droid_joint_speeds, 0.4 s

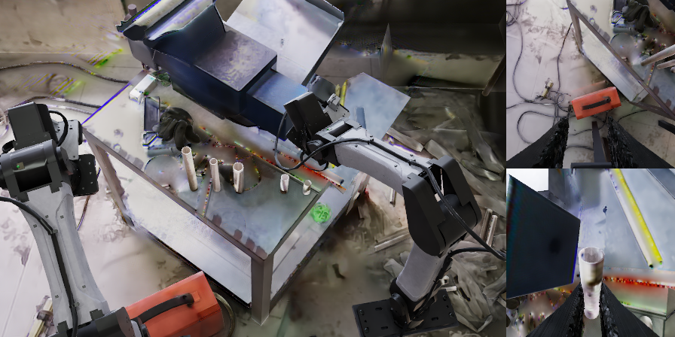R joints 26 96 68 -28 20 66, 407 -152 125, 63 -9 -77, -60 -69 -40, 15. L joints 11 76 98 -85 6 11, 268 320 301, 45 0 -89, -2 -100 -1, 37. Camera -249 88 1106, 51 -9 -85, -17 -98 0

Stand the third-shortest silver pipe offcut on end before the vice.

[0.44, -0.12, -0.43, 0.78, 0.71, -0.26, 1.00, 0.00, 0.00, 0.00, 0.00, 0.00, 0.00, 0.59]
